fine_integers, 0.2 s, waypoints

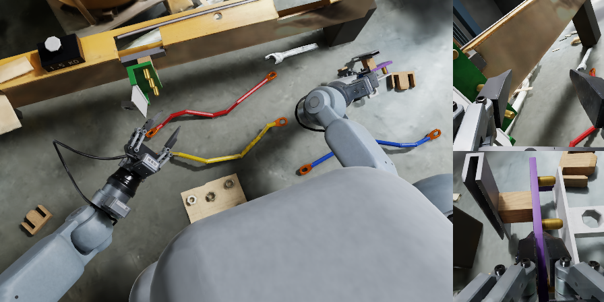R 357 -492 76, 28 -68 -68, -95 -9 -31, 8. L 364 68 291, 60 -79 -12, -73 -47 -50, 55. Camera 101 23 1206, 16 -6 -98, -35 -94 0
35679,-49208,7639,18250,-18999,10791,797,36356,6754,29081,16202,-14418,18908,5490

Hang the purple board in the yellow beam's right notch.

35979,-49144,9778,18604,-18381,11220,0,35947,5250,29298,16627,-13579,18323,5540
